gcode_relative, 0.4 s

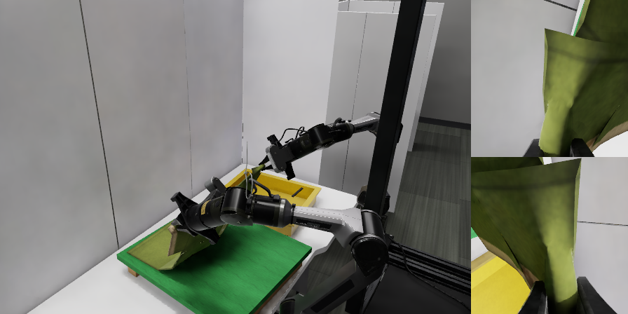R 290 -57 324, 78 4 -63, 62 -15 77, 11. L 295 331 331, 82 -9 -57, -57 -25 -78, 11. Camera -238 874 866, 51 -74 -43, -82 -57 0

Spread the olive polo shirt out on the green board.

T1 G91 G1 X-36.3 Y-0.3 Z-29.7 A-0.3 B7.4 C3.5 S0.0
T2 G91 G1 X-36.5 Y0.0 Z-29.7 A2.3 B7.6 C-1.5 S0.0
